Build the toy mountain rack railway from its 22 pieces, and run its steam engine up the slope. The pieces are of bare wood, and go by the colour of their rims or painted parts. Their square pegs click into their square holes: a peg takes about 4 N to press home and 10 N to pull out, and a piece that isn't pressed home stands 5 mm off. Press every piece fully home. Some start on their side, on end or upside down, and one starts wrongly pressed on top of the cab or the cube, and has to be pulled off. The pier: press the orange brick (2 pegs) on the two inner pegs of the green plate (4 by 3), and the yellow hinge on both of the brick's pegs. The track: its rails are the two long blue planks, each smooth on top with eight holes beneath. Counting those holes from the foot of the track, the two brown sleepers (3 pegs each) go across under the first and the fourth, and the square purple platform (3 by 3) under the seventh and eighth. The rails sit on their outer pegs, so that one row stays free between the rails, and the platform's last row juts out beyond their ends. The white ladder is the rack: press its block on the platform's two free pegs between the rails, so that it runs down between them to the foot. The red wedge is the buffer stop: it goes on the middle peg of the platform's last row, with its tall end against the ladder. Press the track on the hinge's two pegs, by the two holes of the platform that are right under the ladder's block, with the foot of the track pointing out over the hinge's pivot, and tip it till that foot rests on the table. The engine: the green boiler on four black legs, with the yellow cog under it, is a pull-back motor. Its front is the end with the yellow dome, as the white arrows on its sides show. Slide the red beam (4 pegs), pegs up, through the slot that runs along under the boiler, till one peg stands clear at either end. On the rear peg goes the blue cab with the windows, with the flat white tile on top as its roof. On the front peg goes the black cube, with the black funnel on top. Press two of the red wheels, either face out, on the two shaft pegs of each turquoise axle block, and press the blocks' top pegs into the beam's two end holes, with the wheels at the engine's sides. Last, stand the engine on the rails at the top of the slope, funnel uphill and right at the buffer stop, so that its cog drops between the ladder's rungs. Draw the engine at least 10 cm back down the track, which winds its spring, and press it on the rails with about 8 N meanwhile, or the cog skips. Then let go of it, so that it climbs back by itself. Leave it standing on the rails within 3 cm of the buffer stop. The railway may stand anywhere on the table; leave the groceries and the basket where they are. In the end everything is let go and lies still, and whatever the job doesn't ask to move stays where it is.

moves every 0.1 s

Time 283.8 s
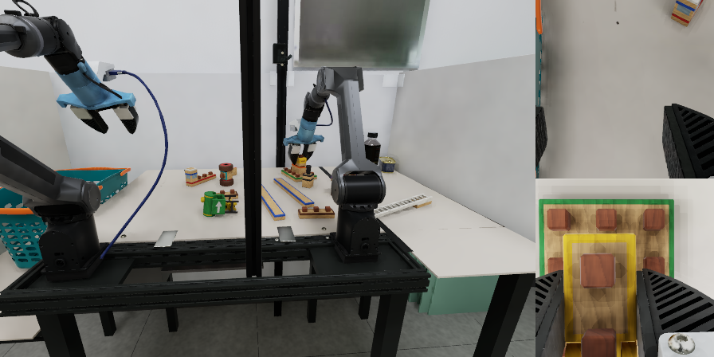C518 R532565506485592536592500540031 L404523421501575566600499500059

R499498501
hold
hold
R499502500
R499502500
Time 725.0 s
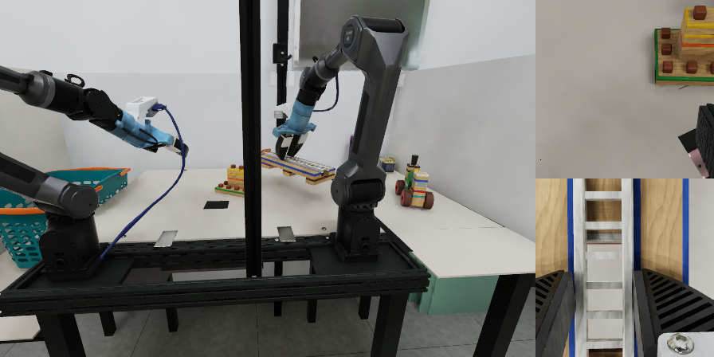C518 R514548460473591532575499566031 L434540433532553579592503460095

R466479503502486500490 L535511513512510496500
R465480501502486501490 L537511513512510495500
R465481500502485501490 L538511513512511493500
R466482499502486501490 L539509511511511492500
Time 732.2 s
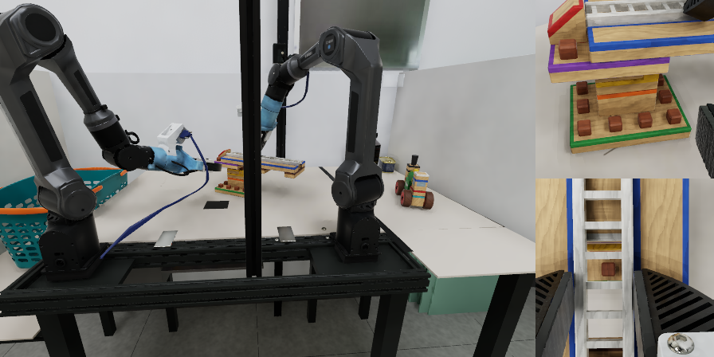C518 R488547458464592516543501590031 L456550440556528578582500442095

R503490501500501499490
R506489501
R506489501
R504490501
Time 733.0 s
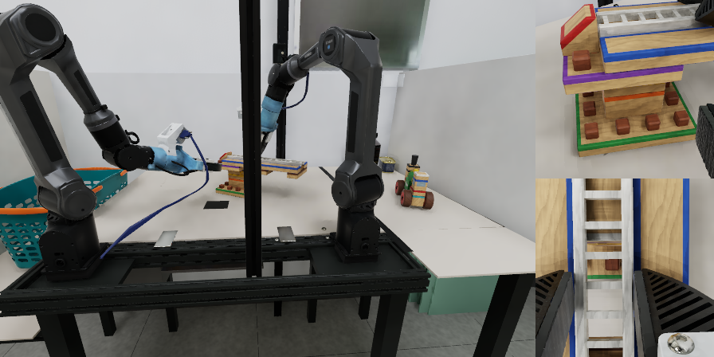C518 R489548455466593513542503591031 L456550440556528578582500442095

R496490505504501502490
R496490505503501502490
R496491505503501502490
R496492505503501502490
R496493505503501502490
R496494506503501502490
R496495506503501502490
R496496506503501502490
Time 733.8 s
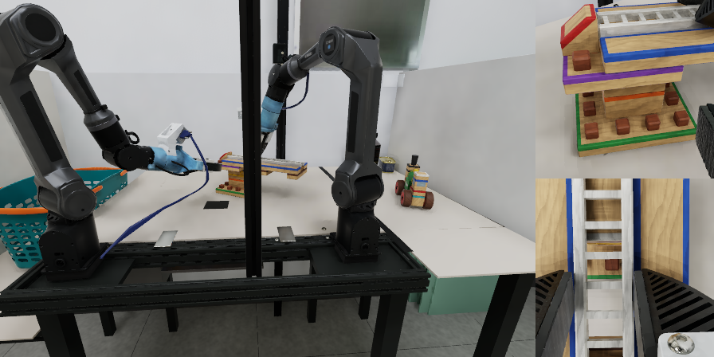C518 R489548455466593513542503590031 L456550440556528578582500442095

R495497507503502502490
R495496507503501502490
R495495507503501502490
R495495507503501502490
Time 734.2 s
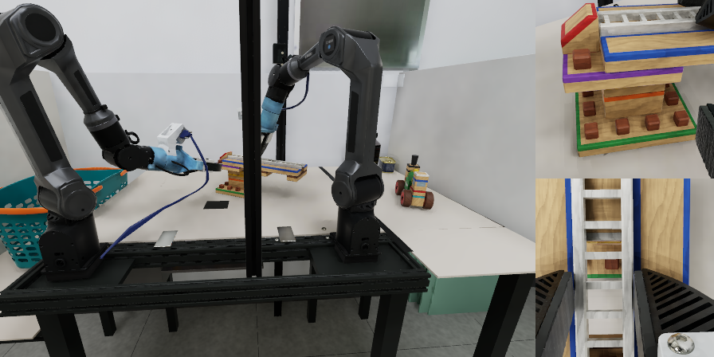C518 R489549455466593513543503590031 L456550440556528578582500442095

R495494507503501502490
R495494507503501502490
R495495507503501502490
R495495506503501502490
R496495506503501502490
R497495505
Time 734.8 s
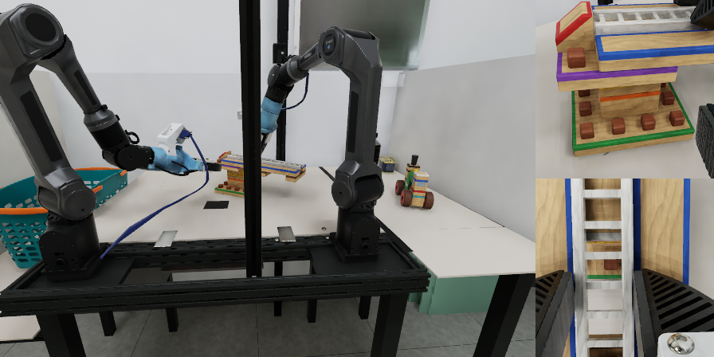C518 R489549456465593514543502590031 L456550440556528578582500442095

R499496503
R499496502
R500497502
R500497502
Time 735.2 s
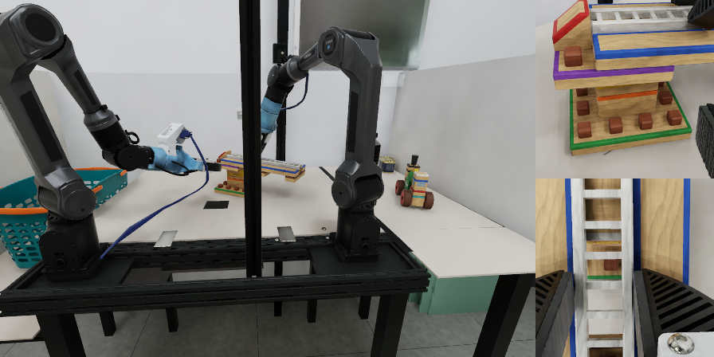C518 R488549456465593515543502590031 L456550440556528578582500442095

R500497501
R500497501
R500497500
R500498500
R500498500
R501498500
R500498500
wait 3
L505497507495498497460
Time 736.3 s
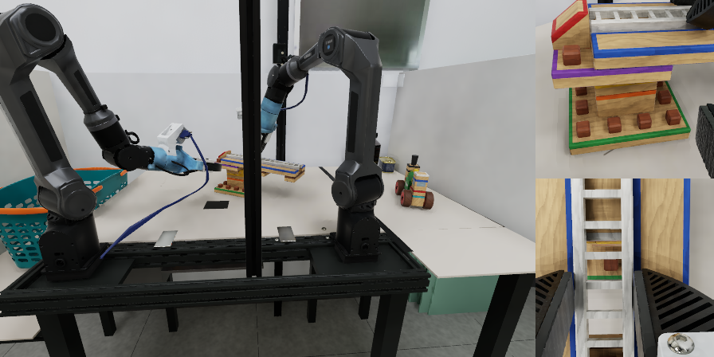C518 R488549457465592515543501590031 L457550440556529578582499442089

L510494515489496493460
L517491525485494491460
L519488532483493490460
L513492524488494493460
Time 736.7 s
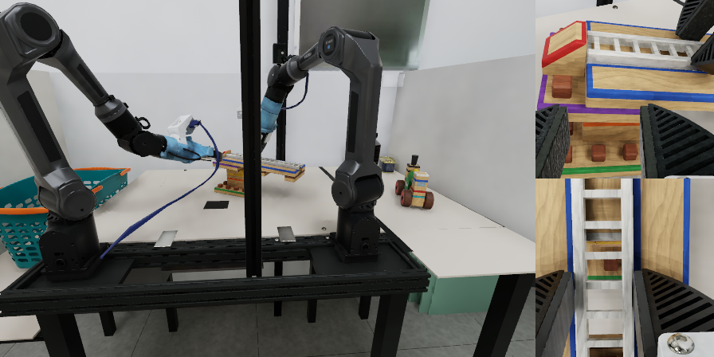C518 R488548457465592515543501590031 L462546448555533577584484448027

L514495524487494494465
L516497525486494495481
L514497524487495495500
L512497521488494494500
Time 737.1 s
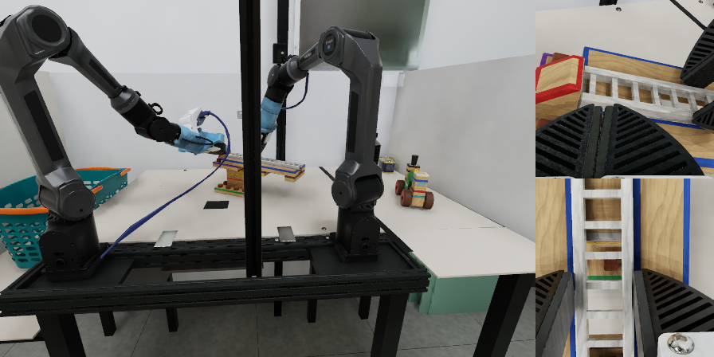C518 R488548457465592515543501590031 L467543456553539576585472455000

L511499518489495495500
L510500516490496497500
L509500514491496497500
L506501510493497498500
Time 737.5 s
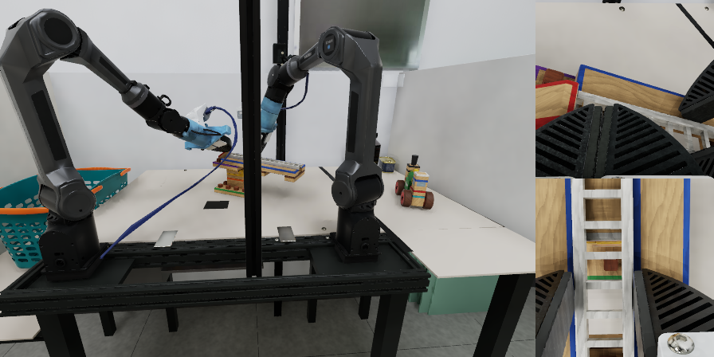C518 R488548457465592515543501590031 L470542460551543574585464462000

L505501508494497498500
L505501508493497498500
L506501508493497498500
L505501508492497498500
